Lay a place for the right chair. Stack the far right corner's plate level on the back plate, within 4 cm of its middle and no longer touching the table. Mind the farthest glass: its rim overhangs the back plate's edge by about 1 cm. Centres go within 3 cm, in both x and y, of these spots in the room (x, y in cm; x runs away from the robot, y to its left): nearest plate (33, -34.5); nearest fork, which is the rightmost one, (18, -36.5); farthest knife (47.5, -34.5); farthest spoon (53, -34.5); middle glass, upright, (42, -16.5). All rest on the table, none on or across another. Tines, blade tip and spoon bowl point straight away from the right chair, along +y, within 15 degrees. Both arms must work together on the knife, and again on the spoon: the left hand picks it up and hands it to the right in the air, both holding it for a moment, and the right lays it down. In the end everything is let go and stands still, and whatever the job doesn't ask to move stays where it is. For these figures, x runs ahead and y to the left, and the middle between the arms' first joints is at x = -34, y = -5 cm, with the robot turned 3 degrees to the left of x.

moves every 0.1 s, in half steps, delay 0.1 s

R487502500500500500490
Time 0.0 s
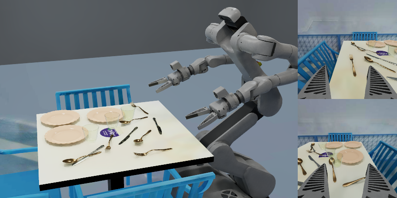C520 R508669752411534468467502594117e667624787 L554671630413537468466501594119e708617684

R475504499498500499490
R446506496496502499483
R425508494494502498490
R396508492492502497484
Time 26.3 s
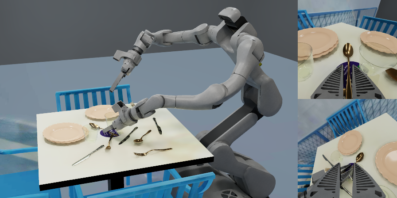C520 R453654699447572454487546588037e532614812 L445704681436558551559494581020e580631625

L498502506499500502481
L498504506500500500486
L499502504500500500494
L499502502500500500494
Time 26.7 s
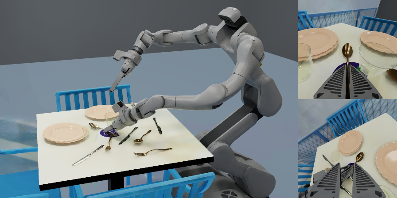C520 R453654699447572454487546588037e532614812 L444704682436557551559494581007e580631625

L500496500500500500494
L500490500
L492476497
L482464496
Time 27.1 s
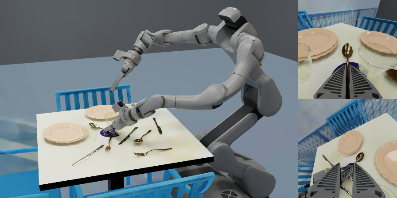C520 R453654699447572454487546588037e532614812 L444702682436558551559494581007e579630625

L476458496
L479466499
L487478500
L493488502
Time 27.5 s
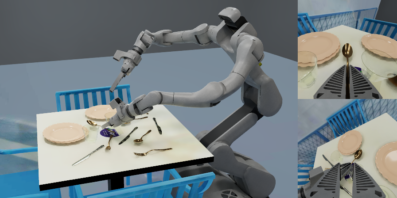C520 R453654699447572454487546588037e532614812 L441698681436558551559495581007e578628625

L497492503
L497492503
L499492504
L499492504
L499492504
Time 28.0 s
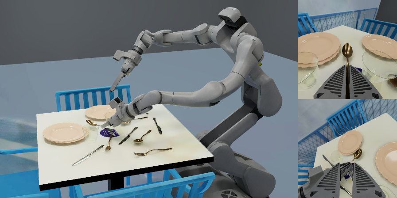C520 R453654699447572454487546588037e532614812 L441698681436558551559494581007e578628625

L499494504
L499496502
hold
hold
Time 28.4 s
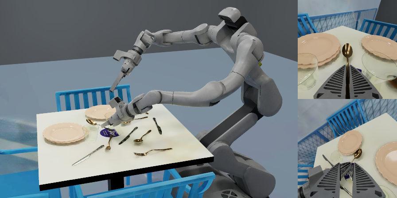C520 R453654699447572454487546588037e532614812 L441697681436557551559494581007e579628625

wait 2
L503494497497498503494
L506488496495494507494
L517486489491486514494
L526482486487482519494
L541476487482478526494
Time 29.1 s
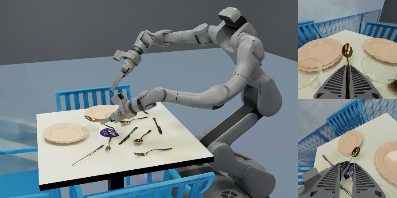C520 R453654699447572454487546588037e532614812 L442691680426553542552505585007e587635623

L544470484480474531494
L546468497480472533494
L542466507480472533494
L537462528479472535494
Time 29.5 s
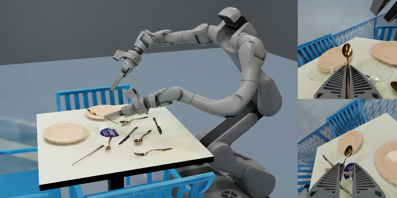C520 R453654699447572454487546588037e532614812 L449680677407535515526532591007e602649627

L531456545481472536494
L524452562483474534494
L519448566483474536494
L512456560485476531494
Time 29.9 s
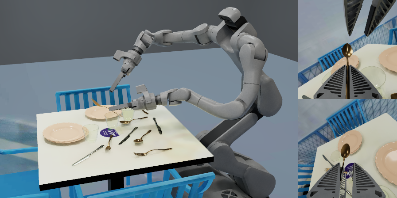C520 R453654699447572454487546588037e532614812 L453670687401511493499548588006e604657639

L511464551487480525494
L506474536491486518494
L505484527496492511494e494510547
L502492511498496506494e501508528
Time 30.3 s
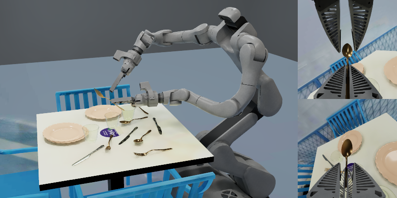C520 R453654699447572454487546588037e532614812 L454665693401499484486552584006e602660649

L504500506
hold
hold
hold
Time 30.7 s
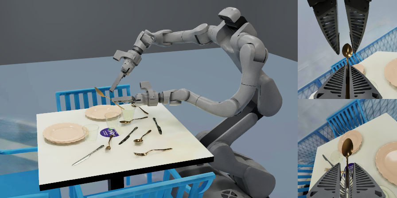C520 R453654699447572454487546588037e532614812 L454665694401499484486552584006e603661651

hold
R495506496
R489512494
R479524486500502500495
R474534482501502498495e489498483
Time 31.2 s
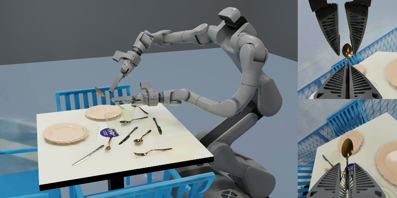C520 R451658697448572455487546588034e531615811 L454664694401498484485552584006e603661652

R478534479499500497495e488492485
R468510482
R475508487
R486514491
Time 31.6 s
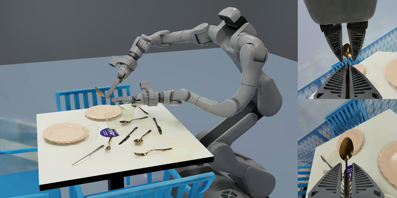C520 R447662695448572454488547587031e529615808 L454665694401498484485552584006e603661652

R493508495500500500489
R498506499500500500489e496482505
R500504500502500501483e496482505
R492484499499500502489
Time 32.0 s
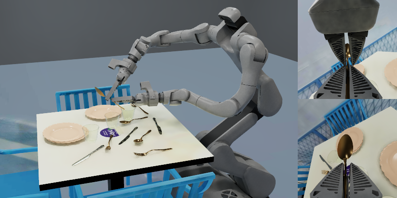C520 R447664694448572454487547588010e529614808 L454664694401498484485552584006e603661652

R494490500
R495496502
R495498502 L498504499
R495498502 L498504499
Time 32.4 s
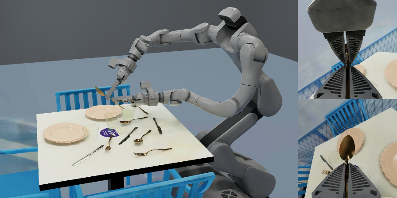C520 R447663694448572454487547587007e529613808 L454664694401498484485552584006e603661652

R495498502499502502493 L500504500
R495498502499502502493 L500504500
R495498502499502502494 L500504500
R495498502 L500506500
R495498502 L500506500
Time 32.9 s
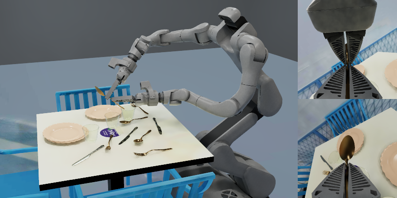C520 R447663694448572454488547587007e529613808 L454664694401498484485552584006e603661652

R497498503 L500504500
R497498503 L500504500
R496498501 L500504500
R496498501 L500506500
R496498501 L500506500
R497498503 L500504500
R497498503 L500504500
R497498503 L500506500
R495498502 L500506500
R496498501 L500506500
R497498501 L500506500
R497498503 L500506500
R495498502 L500506500
R496498501 L500506500
R497498501 L500506500
R497498503 L500506500498500499518
R495498502 L500504500498500499518
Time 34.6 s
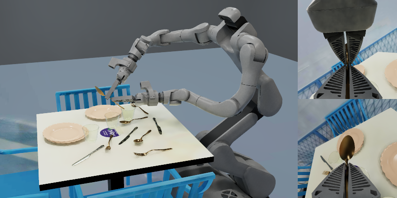C520 R446663694448572454488547587007e529613808 L454664694401498483485552584009e603661652

R497500501 L500504500501500498515
R505504498
R505502498
R505502498
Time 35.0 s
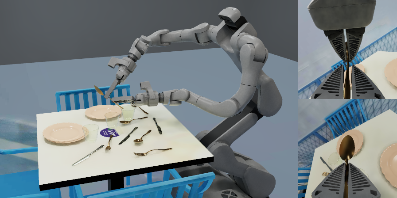C520 R445662694447571454488547587007e529613808 L454665694401498483485552584023e603661652

R505502498
R505502498 L500500500500500500507
R503502499 L502500501500500500507
R500502500503498499494 L516500504500500500505
R497500501504496501494 L528500506
R483492513512490509494e491472501 L545506499500498500500
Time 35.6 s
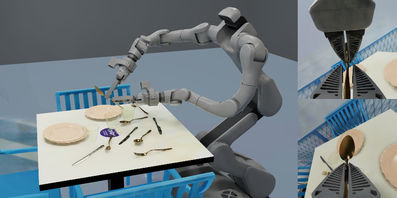C520 R446662694448572454486546588007e528612808 L457664695401499484485552584030e605661652

R469484521520482516494e489462500 L554506492503496499500
R444458533528474527494 L547516470508490495500
R435458538535466532494 L539522450513484492500
R437472539540462531494 L516532421521478488500
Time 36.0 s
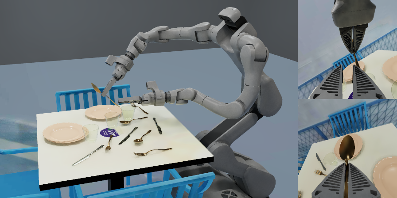C520 R436659700444572459461520590007e525605806 L465667686403504475480546586030e611664652

R436480541542462530494 L496536405526476488500
R436494541545462529494 L482534391528472487500
R437502539545462529494 L478538390531470486500e492504546
R439514540544462526494 L472542394533470484500e474500554
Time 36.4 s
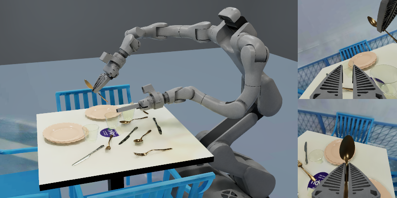C520 R425658708439571465439487578007e523601803 L462673665410517460467533589030e611664657

R441520540544464524494 L467548407534470482500
R441528540547464523494 L457542419536468483500
R440532538547462523494 L449536422536466483500
R438540537545462523494e496504488 L440536436538466484500
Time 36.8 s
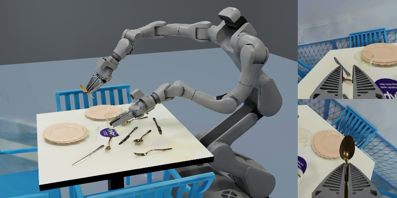C520 R413666717436571472426453548007e521599800 L455684644425540448450516585030e599660665

R437544533545464523494e497510486 L435532445538466484500
R443570535549464518494 L438522461533470486500
R444584533550462516494 L441508470527474491500
R439574527543466516494 L456500482519482494500e423428472
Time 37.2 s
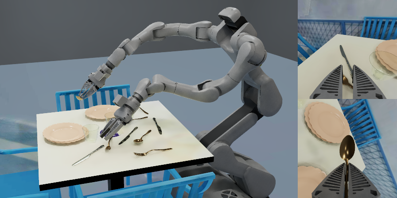C520 R401679725432571479427432508007e520601796 L446694632443561444432504574030e580648668

R443578522540468514494 L466492488511490498500e448444468
R455582513529478508494 L484492479503494499500
R466584505519486505494 L495494485
R477574498510492502494e507560451 L499496496
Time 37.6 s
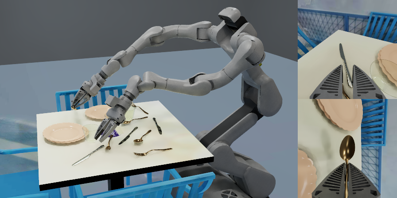C520 R390692729430569483433428482007e519608788 L442693631446564446430501571030e572639665

R485568495e510560455 L501498496
R494558498 L501498496
R499548497
R499526497 Le498498487
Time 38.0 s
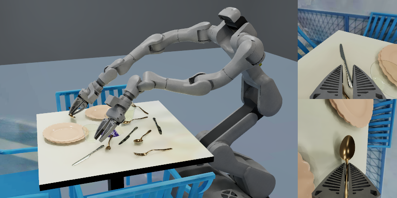C520 R387703728430570484433428480007e520616780 L442693631446564446429501571030e572639664

R501518498 Le499498485
R501508498 L501498492
R501506498
hold
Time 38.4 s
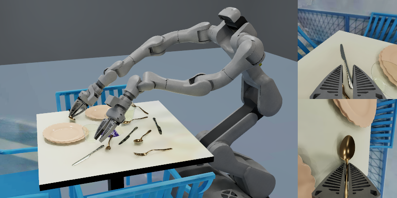C520 R387704728430570484433428479007e520617778 L442693630447564445429501570030e572639663

hold
hold
hold
hold
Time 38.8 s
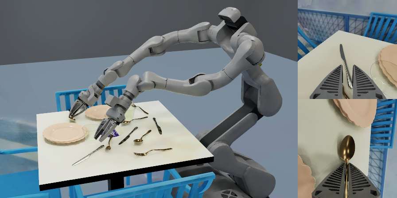C520 R387704728430570483433428479007e521618778 L442693631447564445429501570030e571639663

hold
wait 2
R498498499500500500514 L499508497
R496496499500500500510 L496516494
R496494499500500500513 L491530490502500501494
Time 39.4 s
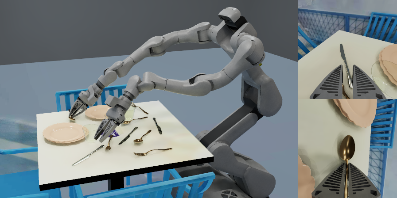C520 R387704728430570483433428479016e521618778 L442694630447564445429501570030e571638662

R496492499 L488538487501500503494
R506480502 L489538483
R514468503 L491532484
R521446512 L491520488
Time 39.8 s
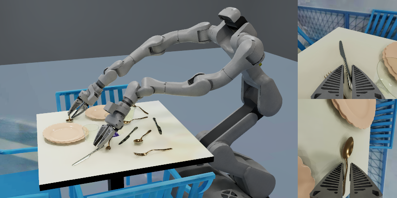C520 R389702727431570483433429479020e520615781 L440702628446564446429500570023e570636661

R524430515 L493514491
R519430513 L494508494
R512442513 L496506494e493488485
R507468509 L497506497e495490485
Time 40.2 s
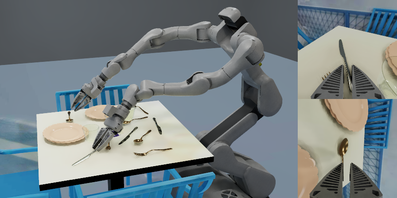C520 R393690729430570483433428479020e519608790 L438704628446564445429500571023e568634659

R502486507 L502506490
R501498504 L504508495
R501500504 L503510499
R501500504 L502510501
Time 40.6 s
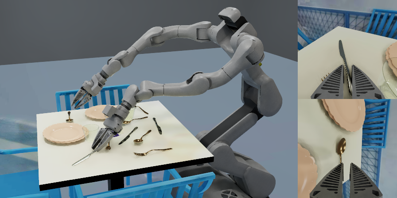C520 R393689729430569483434428479020e519606791 L438704627446563445429500570023e568633658

R501500504 L504512501
R500500500 L500500500500500500500
R500500500 L500500500
L500490500
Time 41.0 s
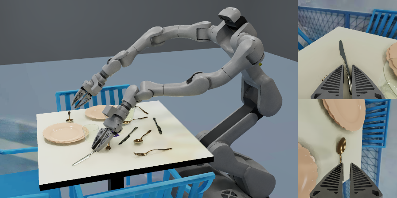C520 R393689729430570483433428479020e519606791 L438703626446563444428500570023e568633658

L499492502
L501498503
L505514504501502496491
L507524509504502495491
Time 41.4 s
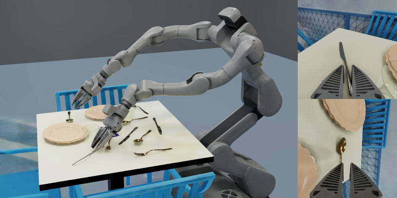C520 R393689729430570483433428479020e519606791 L438703626446564445429500570016e568633658

L504518506503502497482
L501506504503502499487
L501506503501502498491
L501506503500502500491
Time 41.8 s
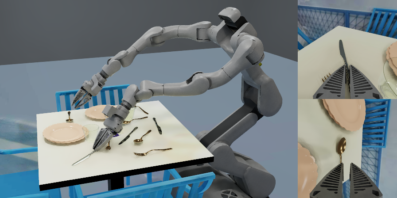C520 R393689729430570483433428479020e519606791 L439704627446564445429500570010e568633658

L501506504500500500491
L503506503
L503504503
L503500503
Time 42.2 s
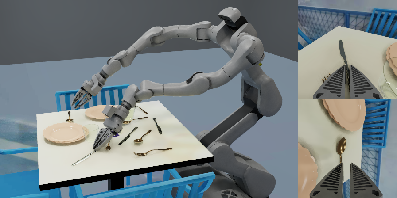C520 R393689729430570483433428479020e519606791 L438704627446564445429500570010e568633658

L503494503
L501478503
L500464500
L499466502
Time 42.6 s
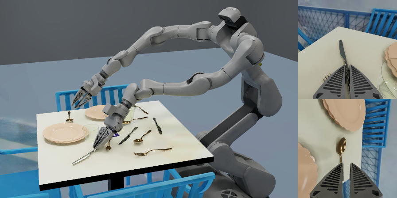C520 R393689729430570483433428479020e519606791 L439700627446564445429501570010e568634658

L499474502
L501486503
L499494502
Le501498492
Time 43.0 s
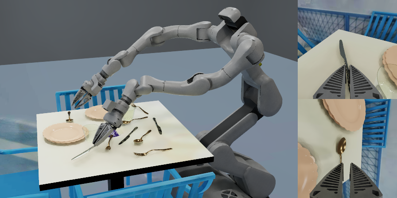C520 R393689729430570483433428479020e519606791 L439697627446564445429501570010e569634658

hold
L501494492
L499494496
L498496499
